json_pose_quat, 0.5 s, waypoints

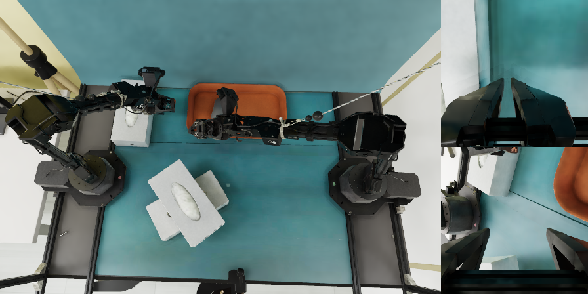R 141 100 149, 18 75 -63, 30 -65 -70, 65. L 262 269 45, 23 2 -97, 1 -100 -1, 7. Camera -214 18 1021, 33 1 -95, 3 -100 0
{"right": {"position": [0.141, 0.100, 0.149], "rotation": [0.403, -0.898, -0.101, -0.145], "gripper": 0.065}, "left": {"position": [0.262, 0.269, 0.045], "rotation": [0.007, -0.993, -0.002, -0.115], "gripper": 0.007}}

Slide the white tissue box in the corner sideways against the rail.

{"right": {"position": [0.141, 0.100, 0.148], "rotation": [0.403, -0.899, -0.099, -0.143]}, "left": {"position": [0.263, 0.285, 0.048], "rotation": [0.014, -0.993, -0.003, -0.116]}}
